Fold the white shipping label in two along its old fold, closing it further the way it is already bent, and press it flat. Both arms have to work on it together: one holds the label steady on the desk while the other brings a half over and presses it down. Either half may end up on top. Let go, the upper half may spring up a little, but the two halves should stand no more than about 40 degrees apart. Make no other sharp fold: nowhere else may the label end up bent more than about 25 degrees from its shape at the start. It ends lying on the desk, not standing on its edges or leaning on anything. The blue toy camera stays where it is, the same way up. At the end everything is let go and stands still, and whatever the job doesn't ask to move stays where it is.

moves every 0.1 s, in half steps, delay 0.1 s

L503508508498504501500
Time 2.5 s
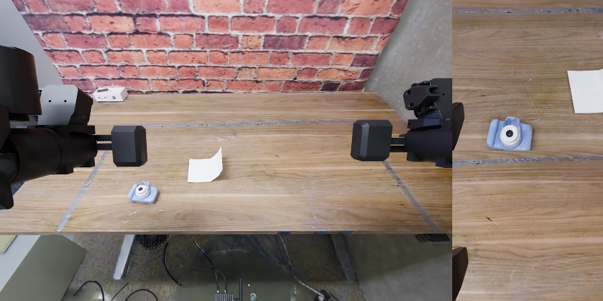C546 R575565318500563578600501500086 L449565316499563577600501500086

L512528531495514506500
L524556557490526510500
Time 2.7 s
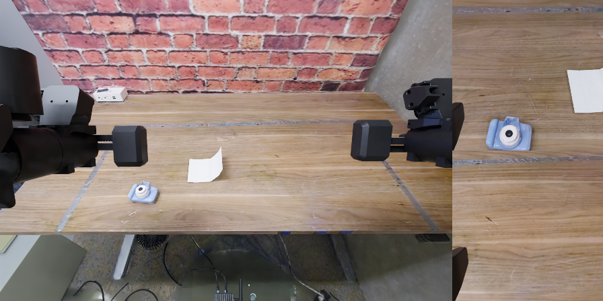C546 R575565318500563578600501500086 L449567317500564577600501499086

L536584578488538514500
L547612587488548514500
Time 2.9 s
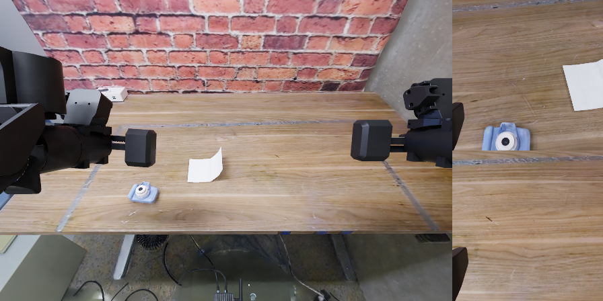C546 R575565318499563578600501500086 L452573324506567574599505488086

L552634586487554517500
L555646576489558515500
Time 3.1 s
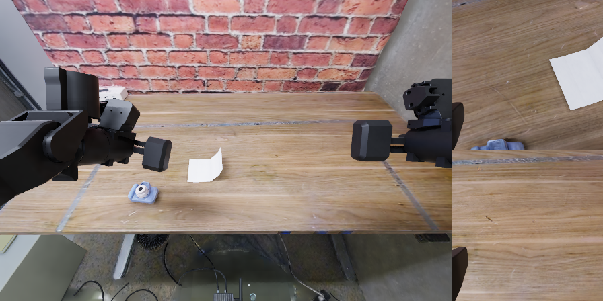C546 R575566318499563578600501500086 L457586332515571569595508471086

L553648560492558513500
L550644543494552509500
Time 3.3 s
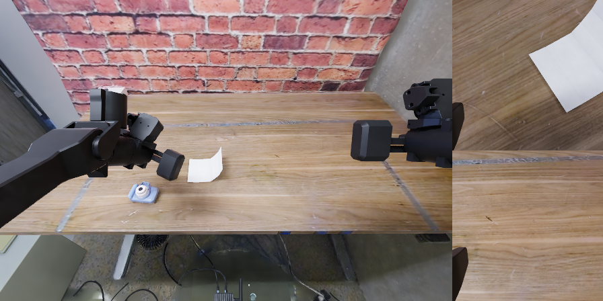C546 R575566318499563578600501500086 L462601339525575562587511451086

L544624527496544505500
L535598514500534503500
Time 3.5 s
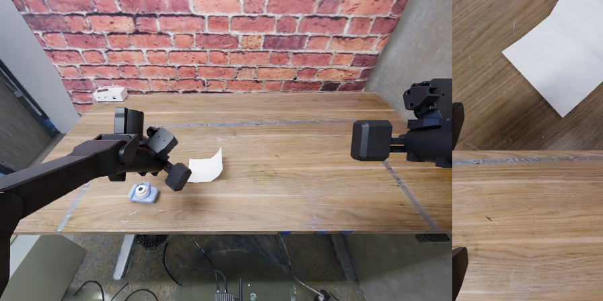C546 R575566318499563578600501500086 L467615342534576555577512437086

L522558506501522502500
L508524501500510500500
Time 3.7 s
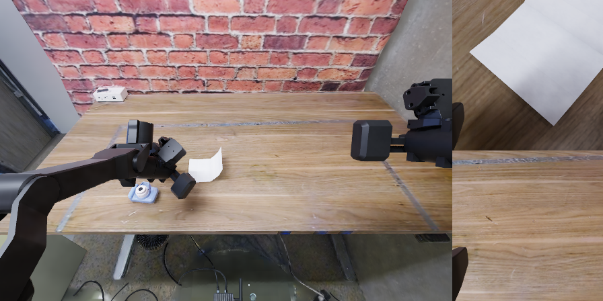C546 R575566318499563578600501500086 L470624343539577551569512429086

L503504500
hold
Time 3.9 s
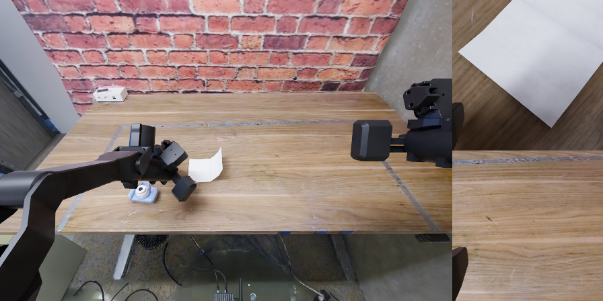C546 R575566318499563578600501500086 L470626343540577550568512427086

hold
hold
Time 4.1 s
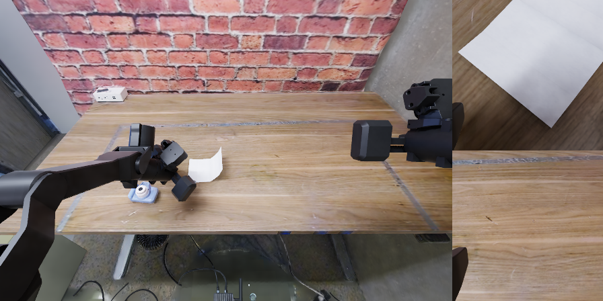C546 R575566318499563578600501500086 L470626343541577550568511427086

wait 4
R496502505500498500500
R487506519499492498500
R472510540498484497500
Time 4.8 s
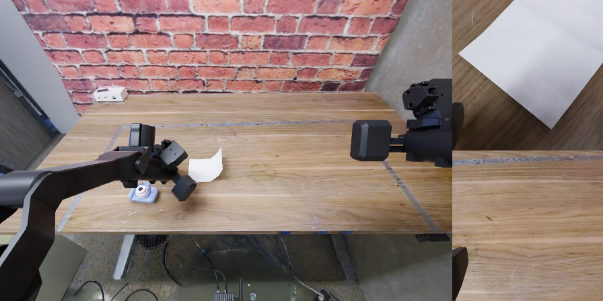C546 R575566319499563577600501501086 L470625343541577550567512427086

R456518559495476496500
R440528575494468495500
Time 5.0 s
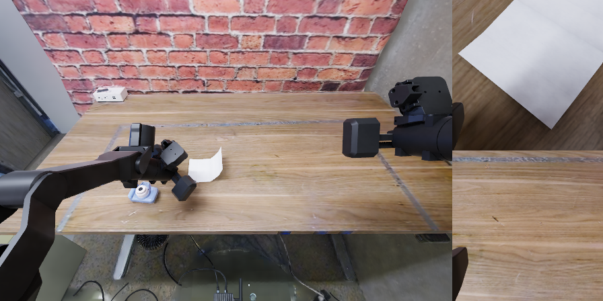C546 R572568323495564576600500507086 L470625343541577550567512427086

R427540584495464493500
R412552590495458493500
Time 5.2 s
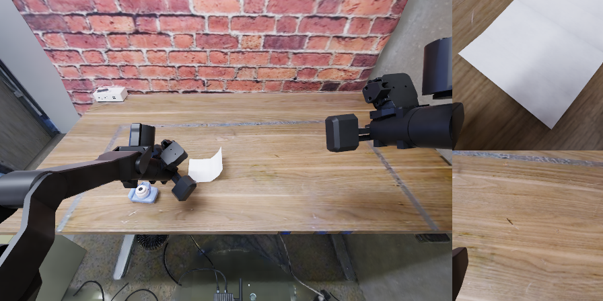C546 R565571331487566574598499518086 L470625343541577550567512427086

R402564593495456493500
R394578589495454493500
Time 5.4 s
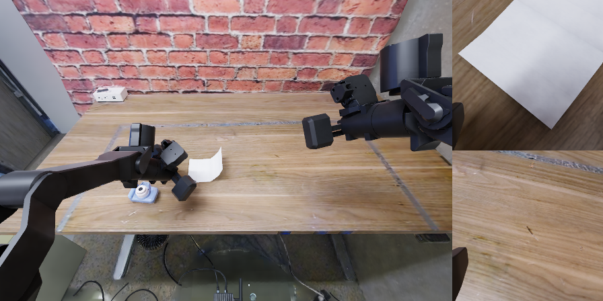C546 R556577340478568570595497532086 L470625343541577550567512427086

R386588582497452492500
R384596571498452494500
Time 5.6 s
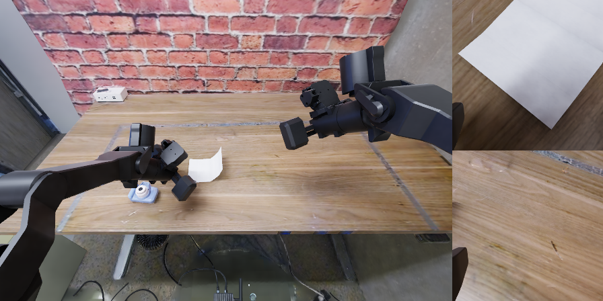C546 R546586349469570564588496547086 L470625343541577550567512427086

R387606559498454497500
R391608544498456497500
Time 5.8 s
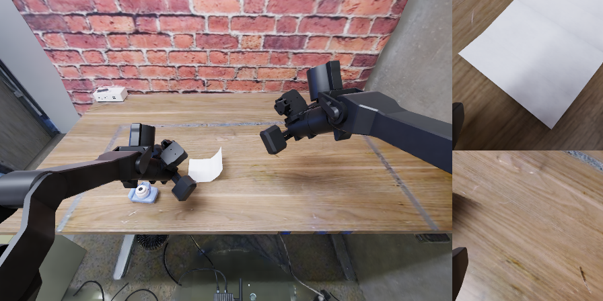C546 R534596356460571557579495561086 L470625343541577550567512427086

R397602532500460497500
R412592521500466497500
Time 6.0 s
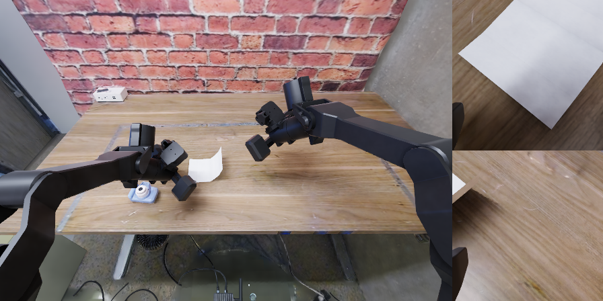C546 R524608360453572550569495572086 L470625343541577550567512427086

R428578512500472500500
R449558507500480500500
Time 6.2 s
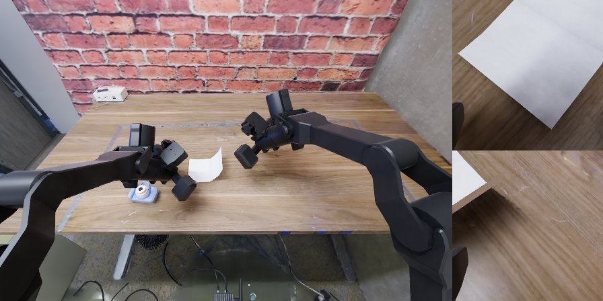C546 R515617361448573544560495580086 L470625343541577550567512427086

R468534503501488502500
R487514499
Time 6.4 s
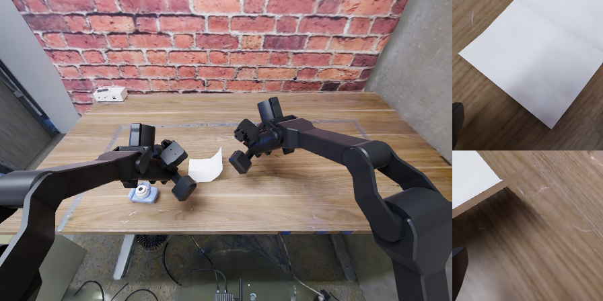C546 R511623362445573541555495583086 L470625343541577550567512427086

hold
hold
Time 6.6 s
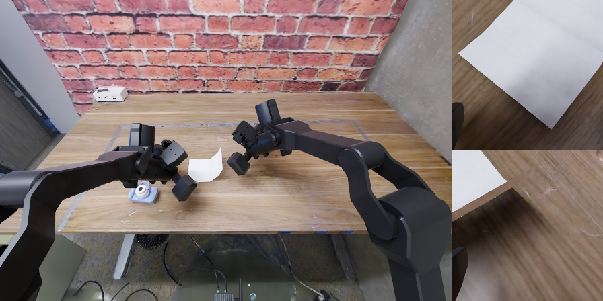C546 R510624362444572540554495584086 L470625343541577550567512427086

hold
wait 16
R492508499499498498460 L502508503501500502460
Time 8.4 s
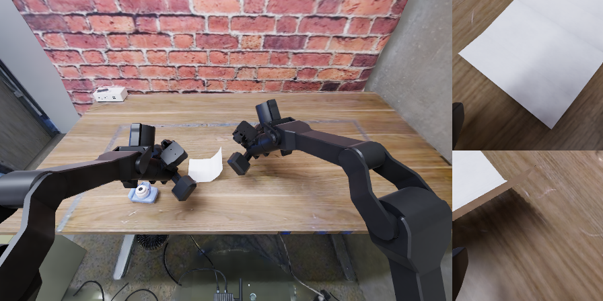C546 R510623362444572540554495584086 L470625343541577550567512427086

R483510497500496500460 L503514505500500500460
R482512496500496500460 L505518504500500500460
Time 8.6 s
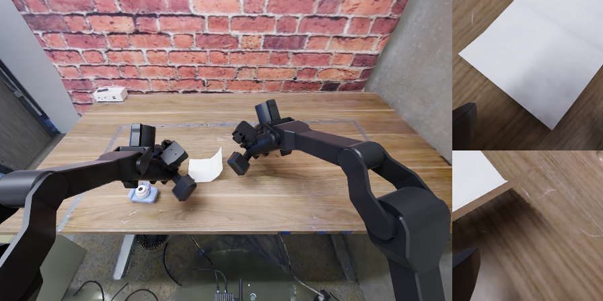C546 R509624362444573540553495584061 L471626343541577550567512427061

R485512496502496499460 L504518502498500501460
R486510498502496499472 L505514504498502501471
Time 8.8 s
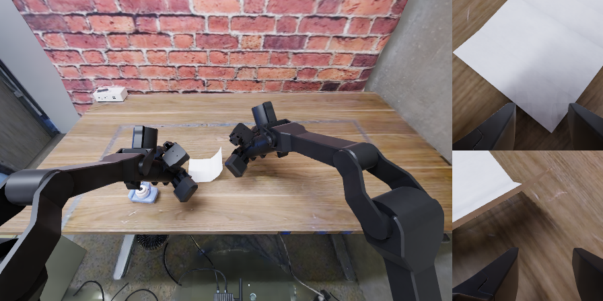C546 R507625361443573539552495585023 L471628344540577550567512427023

R487510495500496500485 L505514504500502500482
R488510497 L502512503
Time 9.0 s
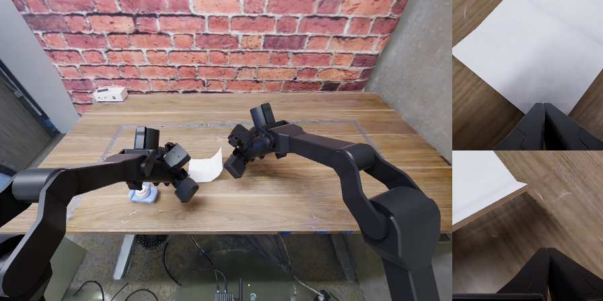C546 R506627361443573538551495586000 L472629344540577549567512427000

R488510497499496498500 L502510503
R492508499 L503510500
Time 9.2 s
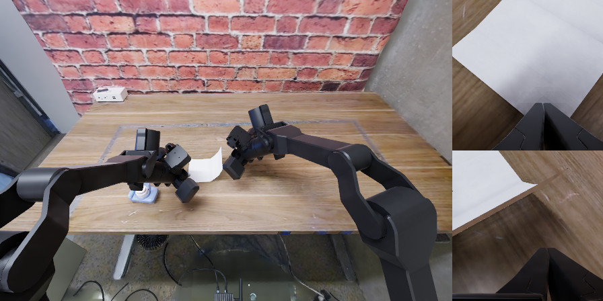C546 R505627360443573538550495586000 L472631344540577550567512427000

R492506499 L503508500
R490506497500498500500 L501508502
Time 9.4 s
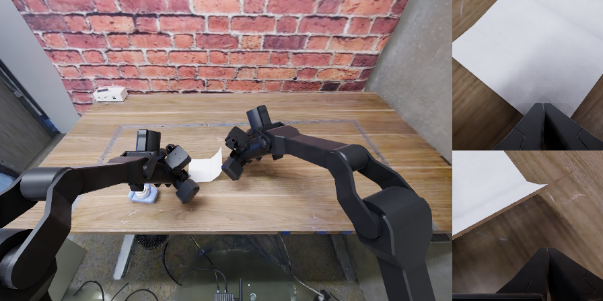C546 R504628360443573537549495587000 L472631344541577550567512427000

R492506499 L500512500
R492504499501496502500 L501508502
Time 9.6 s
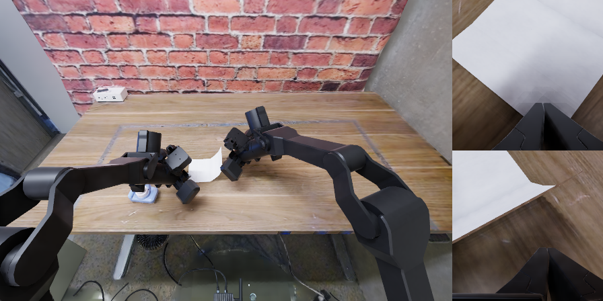C546 R503629360443573537549495587000 L472632345541577550567512427000

R494502499 L502506499
R494502499 L502506499
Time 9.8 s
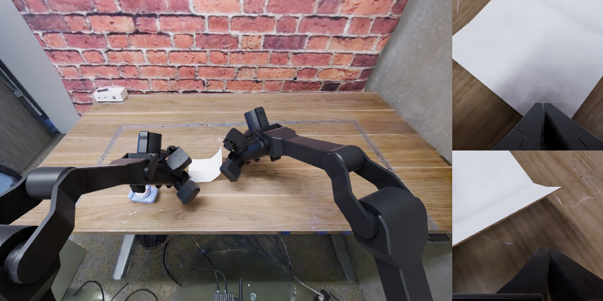C546 R502629360442573536548495588000 L472633345541577550567512427000

R492504499 L500506500
R492504499 L500506500
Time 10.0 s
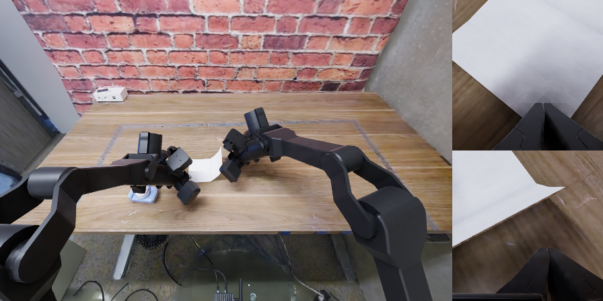C546 R502630360441573536548495588000 L472634345541577550567512427000

R492504499 L499508498
R492506499 L499510498
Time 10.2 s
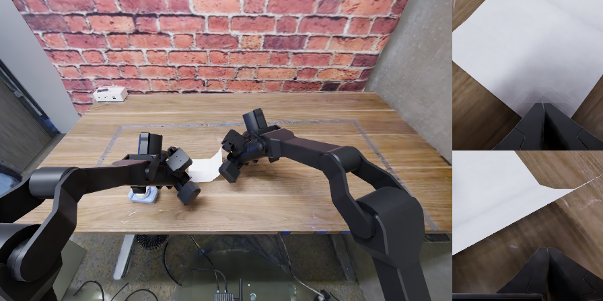C546 R501630359441573536547495588000 L472634345541577550567512427000

R492504499 L500510497
R492506499 L499508498
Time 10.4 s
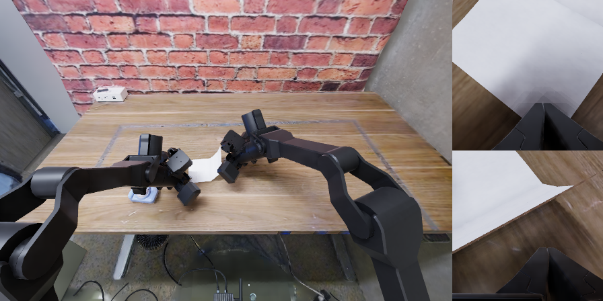C546 R500631359441573536547495588000 L472635345541577550567512427000

R494502499 L500508497
L500506497
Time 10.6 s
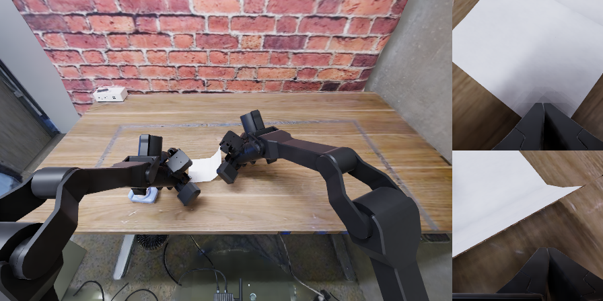C546 R500631359441573536547495588000 L472635345541576550567513427000

L500504497
L499506498
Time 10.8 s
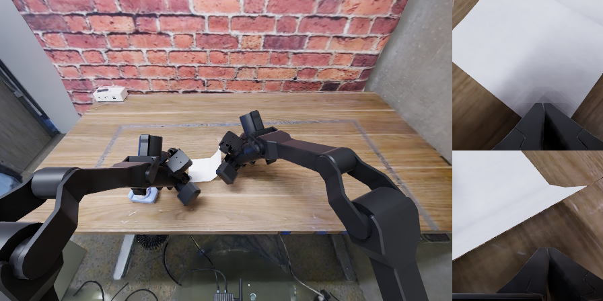C546 R499631359441573536547495588000 L472635345541576551567513427000

L499504498
L500504497
L500504497
L499504498
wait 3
R488496501
R478492501499498498500
R482494498 L500504497
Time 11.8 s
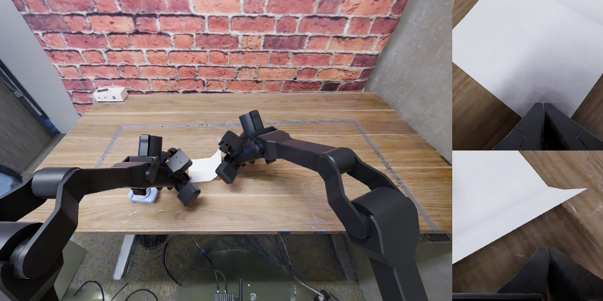C546 R498631359442573536547495588000 L472635345541576551567513427000

R483494500500496500500
R477494499
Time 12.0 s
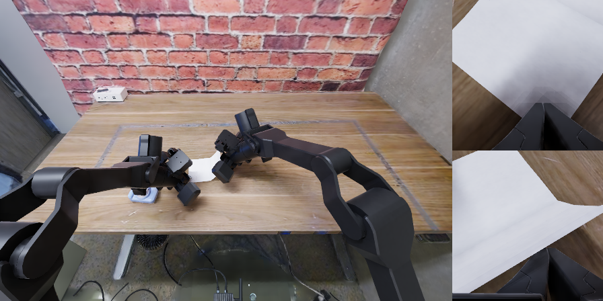C546 R496630359441573535547495588000 L472635345541576551567513427000

R483492500
R479494498500496500500 L499504498
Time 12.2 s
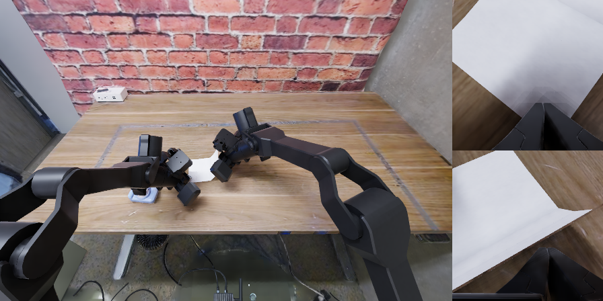C546 R494629359441573535546495589000 L472635345541576551567513427000

R477496499500494500500
R483496500 L499504498
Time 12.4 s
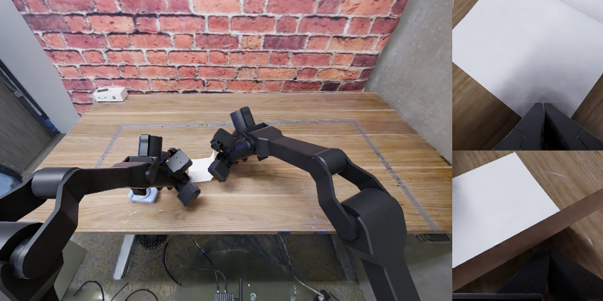C546 R492629359441573534545495589000 L472635345541576551567513427000

R479498498 L500504497
R477500499500496500500
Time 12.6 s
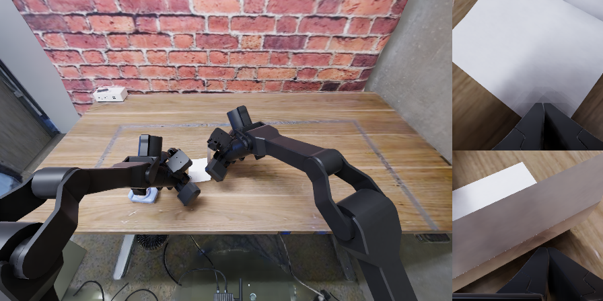C546 R490628359440573533543495590000 L472635345541576551567513427000

R482502498
R483506497
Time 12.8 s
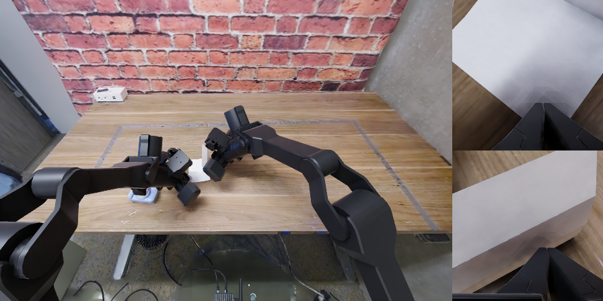C546 R488628359440573533542495590000 L472635345541576551567513427000

R483512497500498500500 L499504498
R484514499500496500500
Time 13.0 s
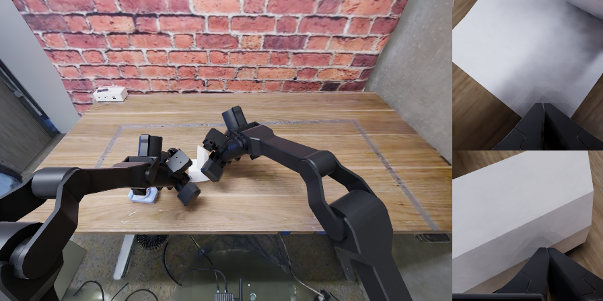C546 R487629359440573532542495591000 L472635345541576551567513427000

R490512500
R494514499
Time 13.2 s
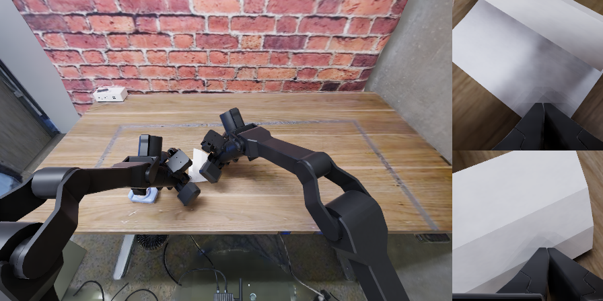C546 R486630359439573532541495591000 L472635345541576551567513427000

R499514498 L500506497
R500516500
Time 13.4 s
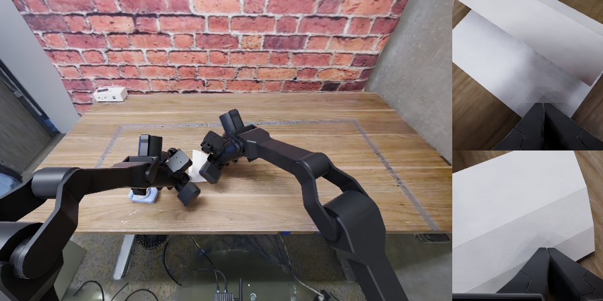C546 R485632359439573531541495591000 L472635345541576551567513427000

R499512498
R499510498
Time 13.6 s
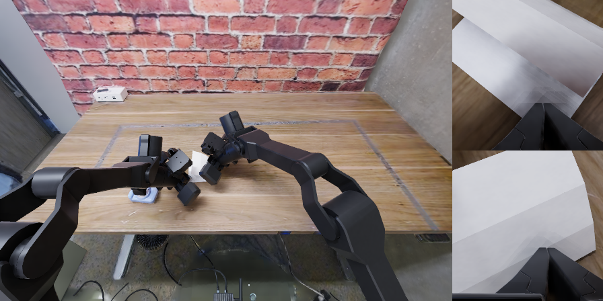C546 R485633359439573531541495591000 L472635345541576551567513427000

R500510497 L500504497
R502510499
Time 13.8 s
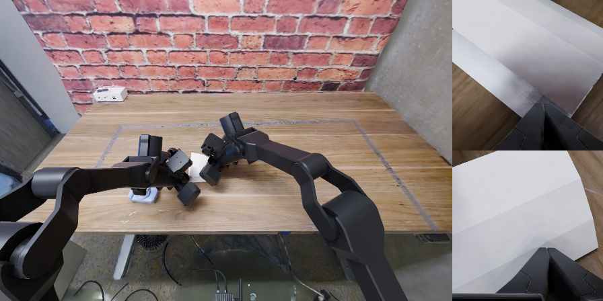C546 R486634359439573532541495591000 L472635345541576551567513427000

R500512497 L500504497
R500510497
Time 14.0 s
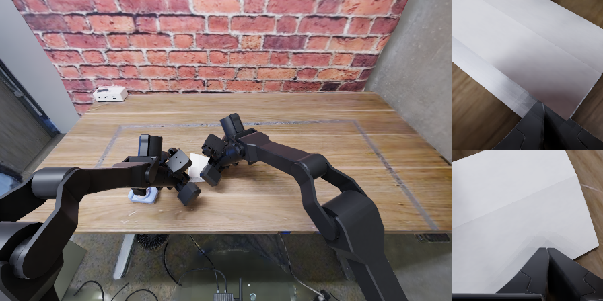C546 R486634359439573532541495591000 L472635345541576551567513427000

R503510498
R503512498
